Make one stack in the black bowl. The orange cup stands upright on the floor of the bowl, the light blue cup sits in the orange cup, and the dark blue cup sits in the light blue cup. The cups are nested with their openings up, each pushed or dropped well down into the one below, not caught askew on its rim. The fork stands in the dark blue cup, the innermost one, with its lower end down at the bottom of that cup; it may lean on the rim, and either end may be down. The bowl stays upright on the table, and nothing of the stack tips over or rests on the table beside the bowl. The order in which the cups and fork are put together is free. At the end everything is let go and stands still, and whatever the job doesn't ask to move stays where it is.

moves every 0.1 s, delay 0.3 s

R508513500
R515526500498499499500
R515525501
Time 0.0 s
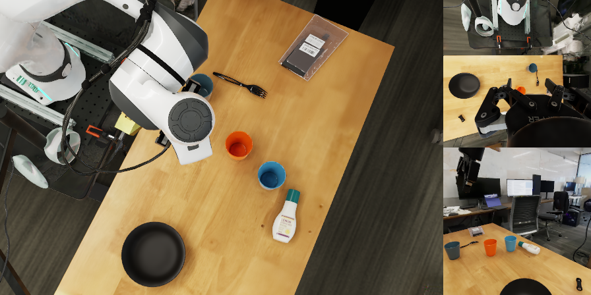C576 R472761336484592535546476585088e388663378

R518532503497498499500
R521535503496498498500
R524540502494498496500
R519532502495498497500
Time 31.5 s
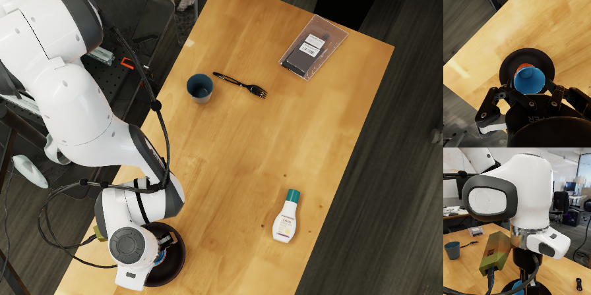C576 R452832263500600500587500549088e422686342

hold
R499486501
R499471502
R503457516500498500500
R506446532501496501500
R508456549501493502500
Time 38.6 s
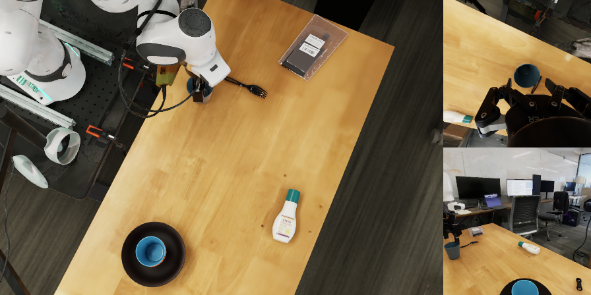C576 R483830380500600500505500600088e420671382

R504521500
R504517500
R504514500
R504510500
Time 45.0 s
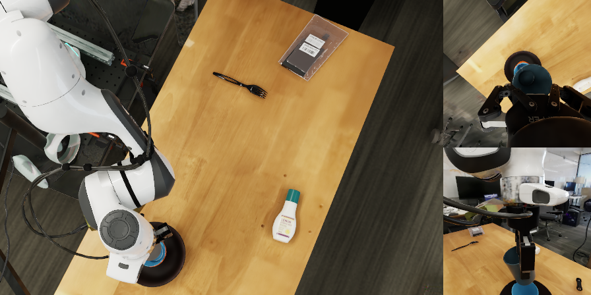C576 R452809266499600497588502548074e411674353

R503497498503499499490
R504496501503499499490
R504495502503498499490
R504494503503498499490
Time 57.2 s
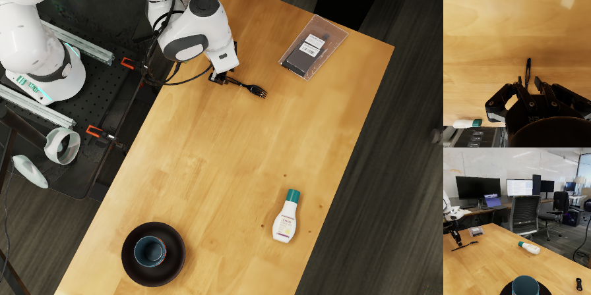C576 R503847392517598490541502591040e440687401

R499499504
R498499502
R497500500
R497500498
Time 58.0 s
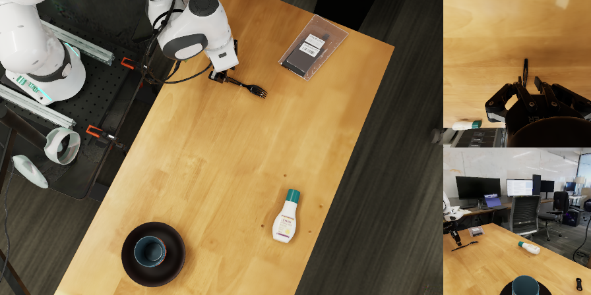C576 R503847394518598491543500590040e440688401

hold
hold
hold
hold
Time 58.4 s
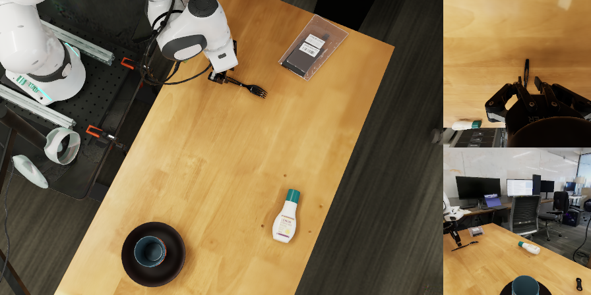C576 R503847393518598491542500591040e440688401

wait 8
R499502500
R499505500
R498507500
R498510500
R498513500
R499514500
R500516499
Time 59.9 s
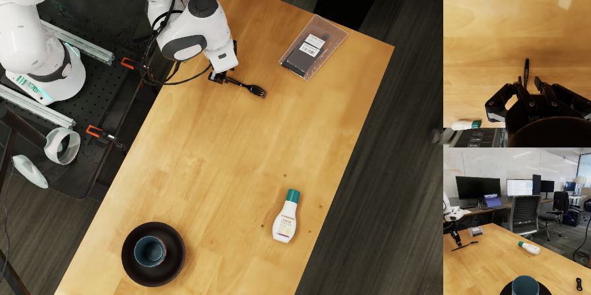C576 R503847393518598491542500591040e441688400

R501517499
R502515499
R503514500
R504513500
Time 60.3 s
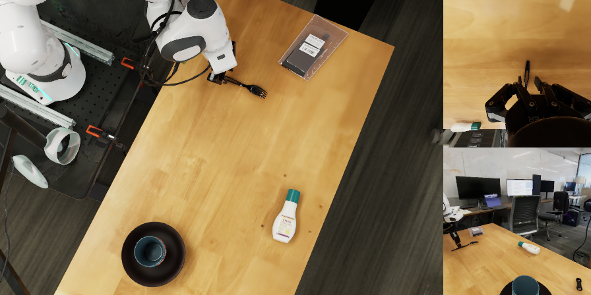C576 R502849393518598492542500591040e441689401

R505512500
R505512500
R506512500
R506512500
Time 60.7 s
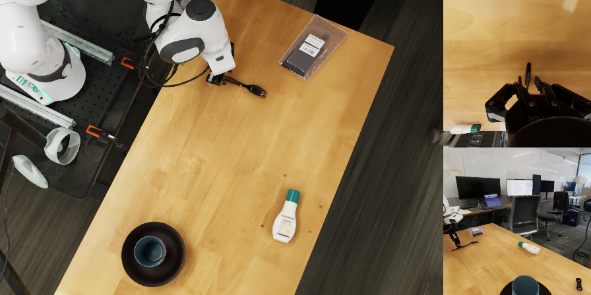C576 R501850393518598492542500591040e442690401

R506513500
R505513500
R505513500
R505513500
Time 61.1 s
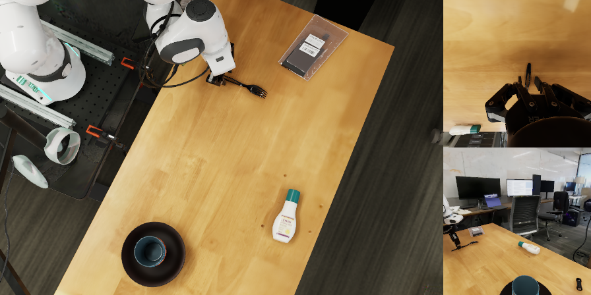C576 R501851393518598492542500591040e443691401

R505513500
R506513500
R506514499
R506514499
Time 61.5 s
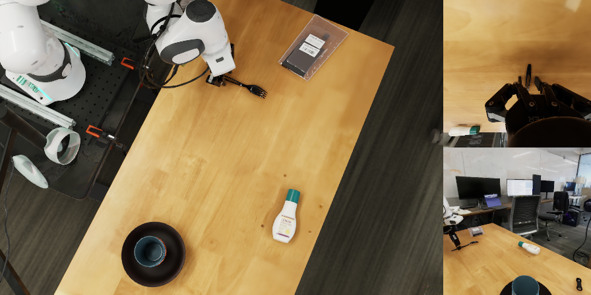C576 R501852393518598492542500591040e444692402

R505515499
R505515500
R505516500
R500500500
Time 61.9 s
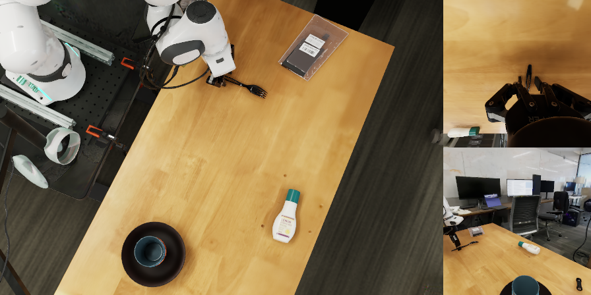C576 R501853393518598492542500591040e445693402

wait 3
R500500500500500500460
R500500500500500500460
R500500500500500500463
R499502500500500500473
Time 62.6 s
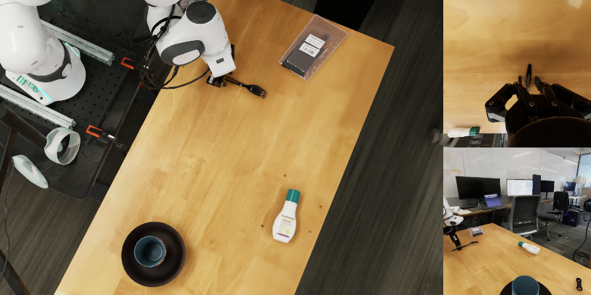C576 R501853393518598492542500591039e445693402

R499502500500500500482
R499502500500500500488
R499502500500500500488
R499502500500500500488
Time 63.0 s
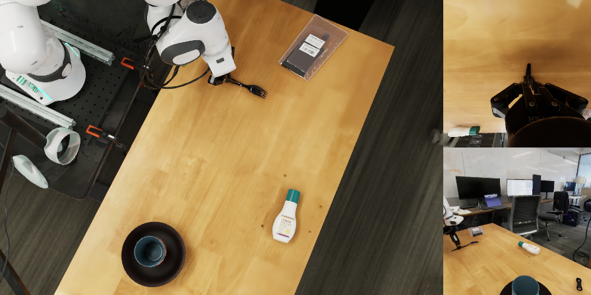C576 R502853393519598492542500591013e444692402

R499502500
R499502500
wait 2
R500490501
R500479502500499501490
R498460499
R497441496500499503490
R490427484502500506490
R484419472504500509490
R484436474504500507490
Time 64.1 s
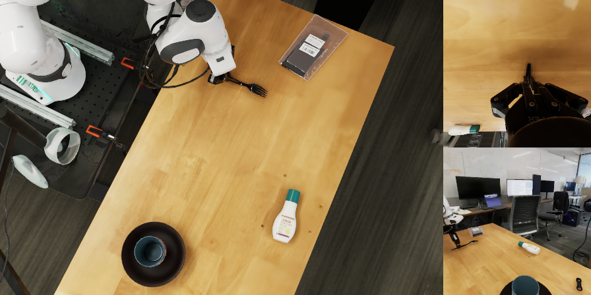C576 R502850394519598492542499591013e442689400

R478443461505500510490
R471452454506499513490
R469462453506499515490
R472466453506499513490
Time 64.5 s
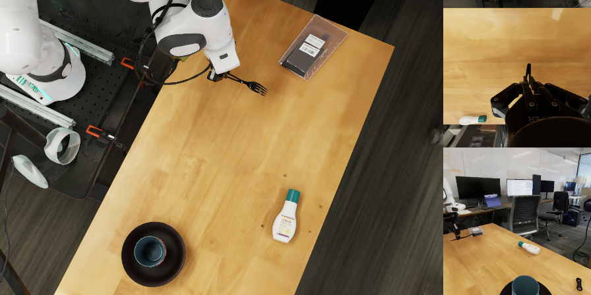C576 R500833388511599495542500591013e429677389

R475471456506499512490
R484478471504499509490
R486479471504500509490
R487479469505500509490
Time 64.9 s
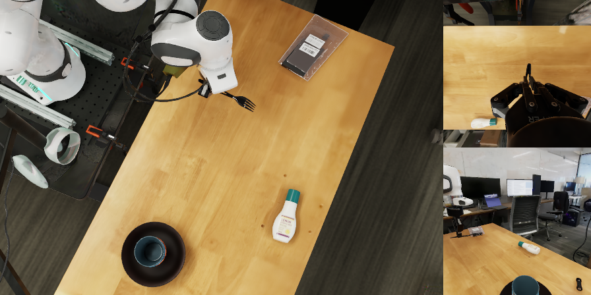C576 R491824374497600501542500591013e418670381

R485477462505500511490
R490480466504500508490
R489479463504501508490
R487478462504501509490
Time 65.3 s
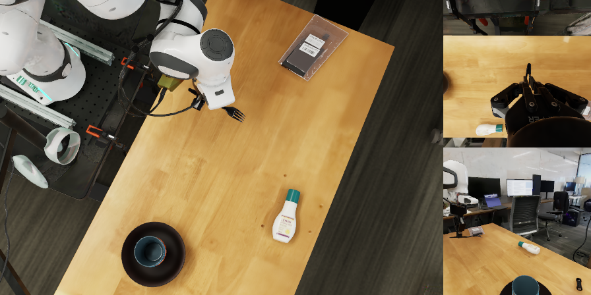C576 R485820366488599505541500591013e414669378

R484476458505501511490
R489479465504500508490
R489479462503500509490
R487480461503500510490
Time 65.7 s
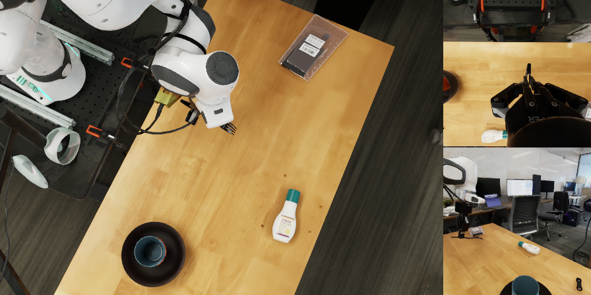C576 R480816356479597510541500591013e413668376

R484479455504500512490
R488483460502500510490
R488484456502500510490
R486484454502499511490
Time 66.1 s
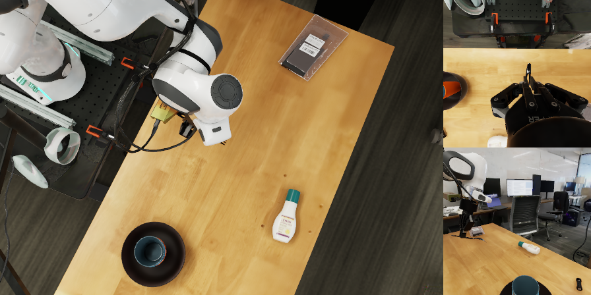C576 R475811348471594516542498591013e412669373

R483483450503499513490
R487486457501499511490
R487485454501499511490
R485484453502499512490
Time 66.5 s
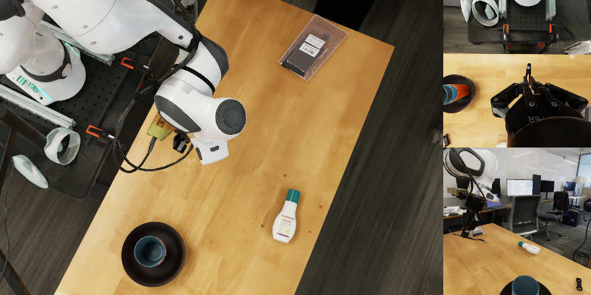C576 R470807338463591520542497591013e414670370

R482481449502499514490
R486485455501500511490
R486485453501500512490
R484484452502500513490
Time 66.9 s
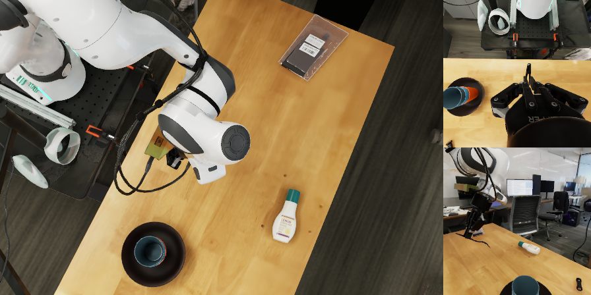C576 R465803329455586524541497591013e417672366

R482481448502499514490
R486484455501499512490
R485484453501499512490
R484482451502499513490
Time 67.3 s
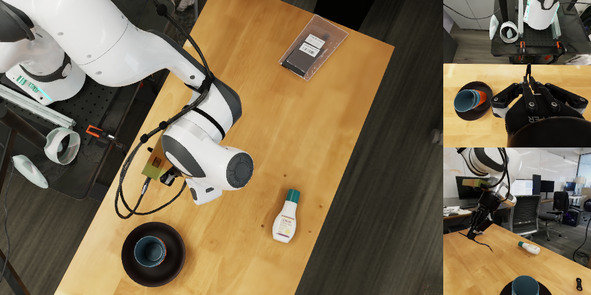C576 R460800319447580527542497591013e421675362

R481480447502499514490
R485483454501500512490
R485483453501500512490
R483482451501500513490
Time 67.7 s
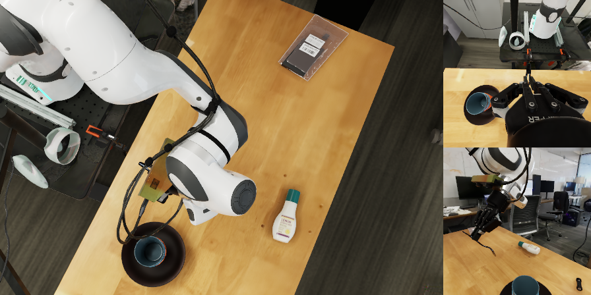C576 R455796309440574530541496591013e425679358

R481479447502499515490
R479479443501500514490
R479480442501500513490
R484483451500500511490
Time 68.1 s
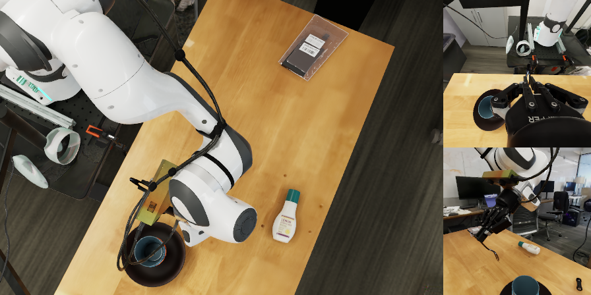C576 R450793299433567533541496591013e429684352

R486486454499500509490
R488488458498499508490
R489488463498499507490
R489490466497499506490
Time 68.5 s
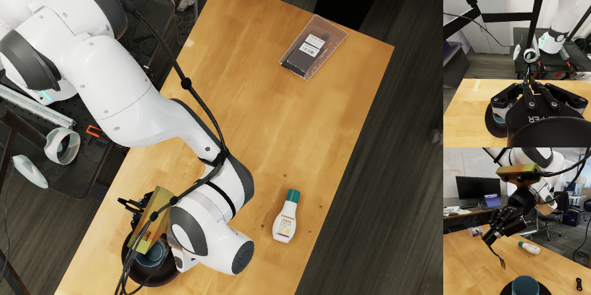C576 R444789288428559536542496591013e432691346

R490491470497500505490
R491491472497500505490
R492491475497500505490
R492492476497500505490
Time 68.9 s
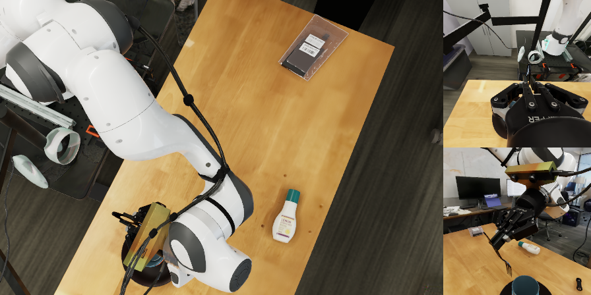C576 R441789280426557536541496591013e433695342

R493492478497500505490
R492492478497499505490
R492492478497499505490
R493492480496500504490
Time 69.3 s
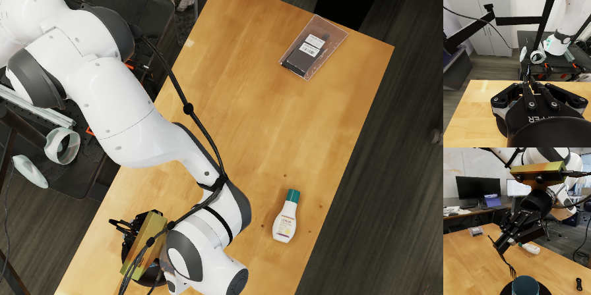C576 R440789277426557537542496591013e434697340

R495491483496500504490
R496491485496500504490
R496490487497500504490
R496491487497500504490
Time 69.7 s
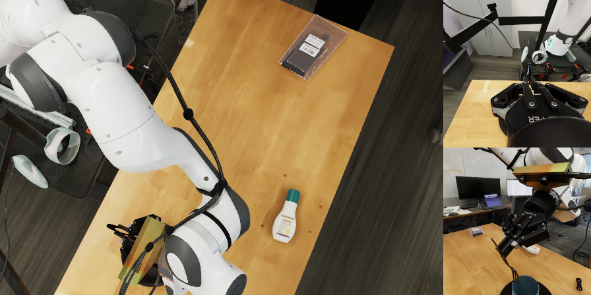C576 R439790274426556537541496591013e434699339

R496491488497500504490
R497492489497500504490
R498495493498500503490
R500498496
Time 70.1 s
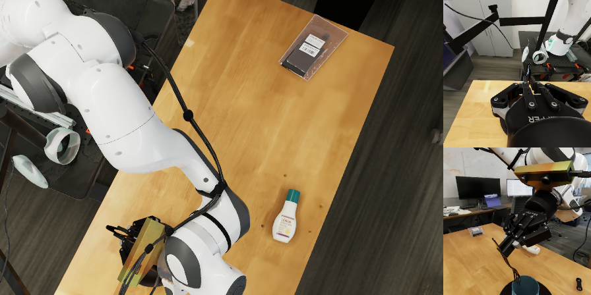C576 R438789273425556536541497591013e434699338

hold
hold
hold
hold
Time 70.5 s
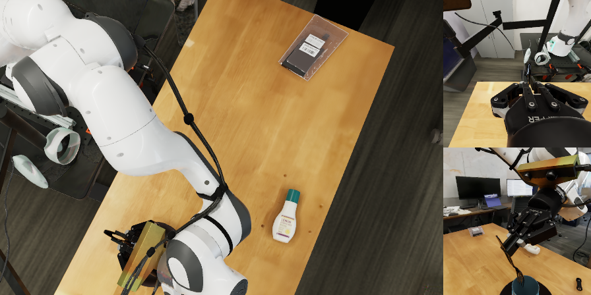C576 R438787270424555535541499591013e434701337

hold
hold
hold
hold
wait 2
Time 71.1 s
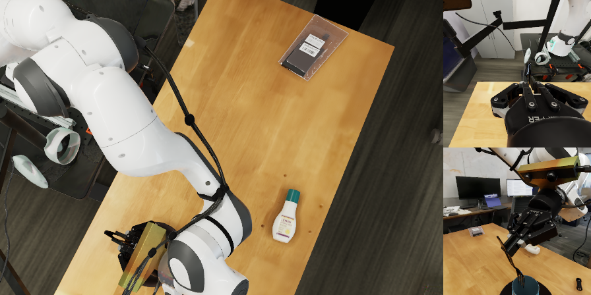C576 R438788270424554535541500591013e435701337

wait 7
R503511500
R507522499
R510536498
R512548496
R513550494
R512548492
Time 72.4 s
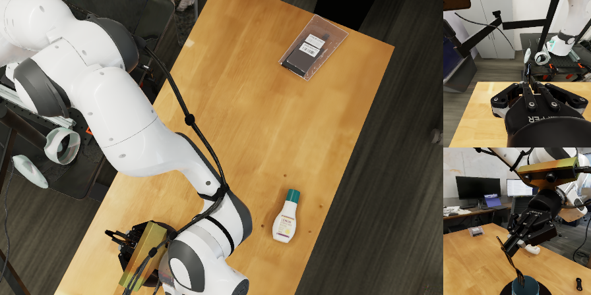C576 R438789271423554535541500591013e435702337

R511540491
R511534491
R510527492499501497490
R510524493499501497490
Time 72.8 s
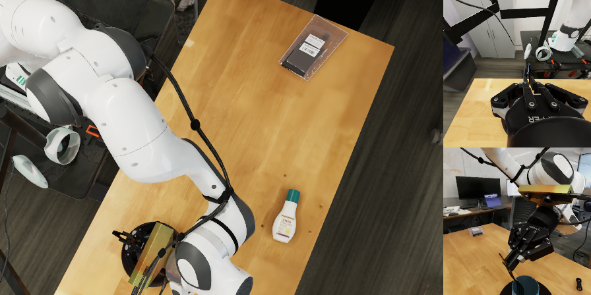C576 R440800271422553534540500591013e438708335

R509521494499501497490
R508519494500501497490
R507516495500501497527
R506514495500501497527
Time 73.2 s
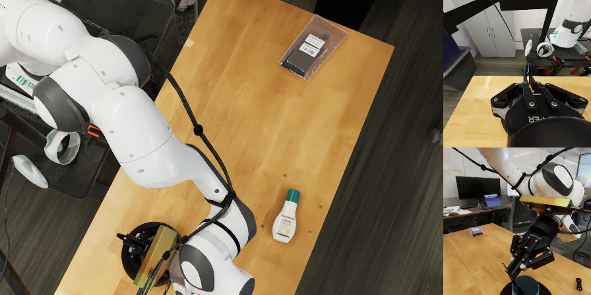C576 R441805270422553534540501592013e439712334

R506513495500501497527
R506512496500501497518
R506512496500501498508
R504510496
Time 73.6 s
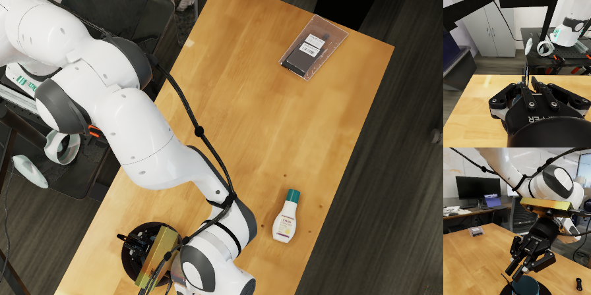C576 R441807270422553534540501592027e440713333

R502508497
R502505498
hold
hold
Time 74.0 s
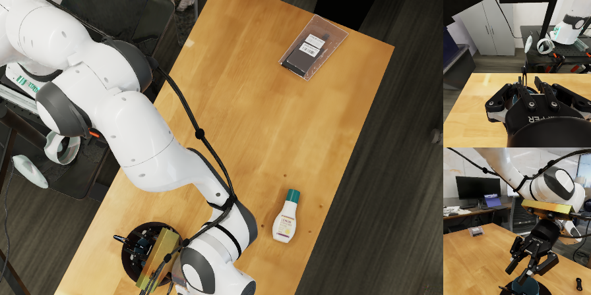C576 R442809269423554535541500591040e440715332

R500497501
R499497502
R506491498500500500540
R514486495500500500540
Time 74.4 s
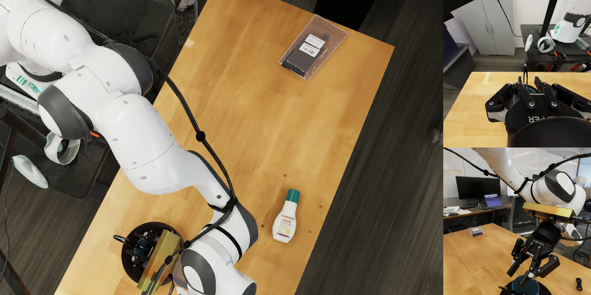C576 R443810268424555534541500591040e440717332

R522475492500501500540
R527468489501501500537
R524465489501500501528
R520466490502499501519
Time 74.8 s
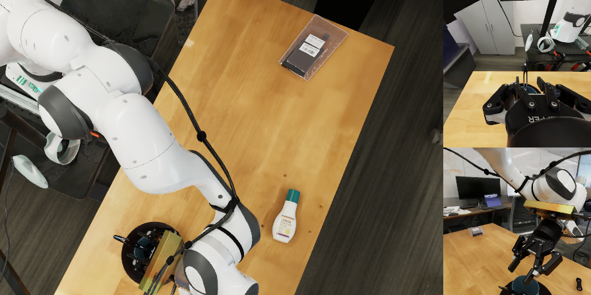C576 R445808267424555534541501591056e440717332

R514469491502499500510
R510472492
R505481494503498500500
R502490495503498501500
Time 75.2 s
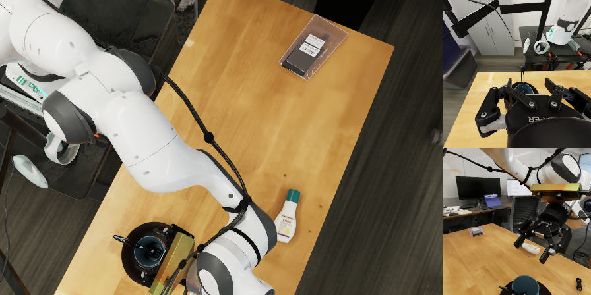C576 R452797265424556534543502590088e441721330

R500497497503498501500
R499500498502498501500
R499501499502498501500
R499499499502498501500
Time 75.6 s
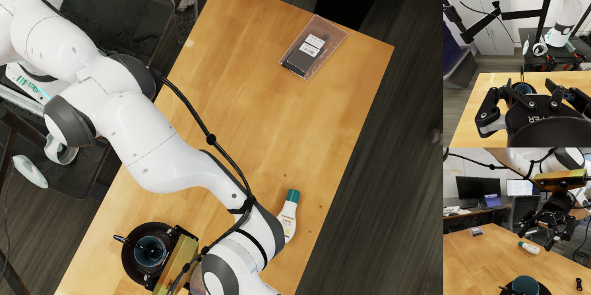C576 R454791264425556535543501590089e440723329

R499498499
R499498499
R498498498
R498498499
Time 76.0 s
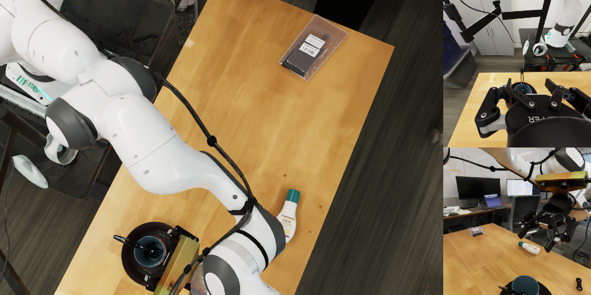C576 R455792264425556535543500590089e441725329

R498498499
hold
hold
hold
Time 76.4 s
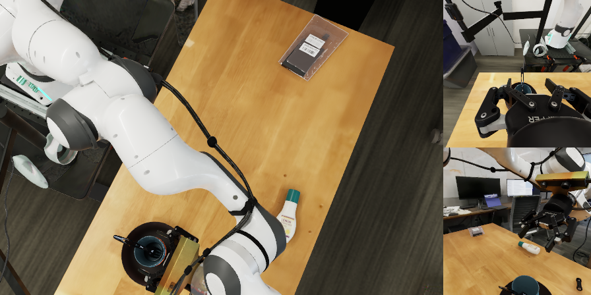C576 R454792263424555535542500591089e441726329

hold
hold
hold
hold
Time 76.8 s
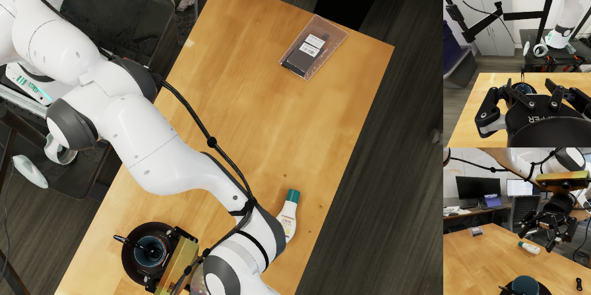C576 R454792263424555535542500591089e441726329

hold
hold
hold
hold
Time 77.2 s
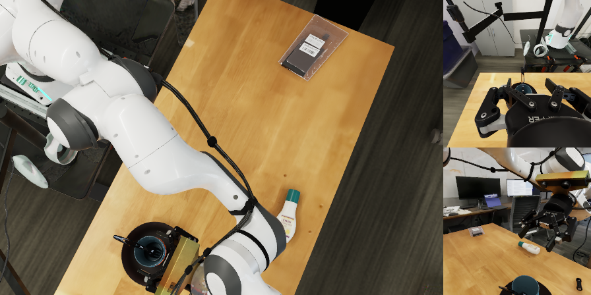C576 R454791263424555535542500591089e441726329

hold
hold
hold
hold
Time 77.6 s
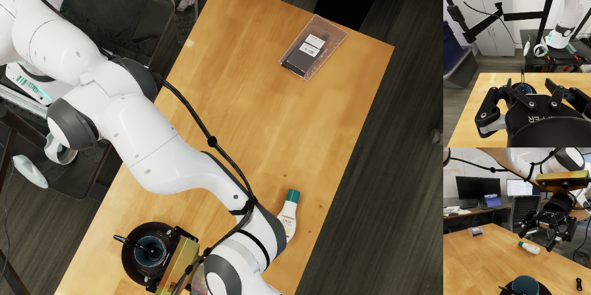C576 R454791263424555534541500591089e441726329

done
